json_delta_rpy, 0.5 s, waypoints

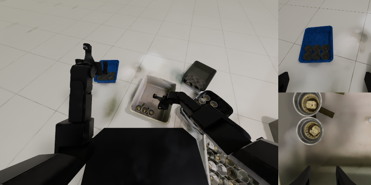R 482 -142 146, -1 28 -96, 90 -42 -14, 32. L 609 270 475, 84 10 -53, 3 -99 -14, 99. Base. Camera 219 26 833, 50 0 -87, 0 -100 0

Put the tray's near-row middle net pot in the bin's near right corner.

{"right": {"position": {"x": -43.1, "y": -128.7, "z": 13.4}, "rotation": {"roll": 1.0, "pitch": -1.3, "yaw": -32.8}, "grip": 0.34}, "left": {"position": {"x": -0.1, "y": -0.1, "z": -0.1}, "grip": 1.00}}
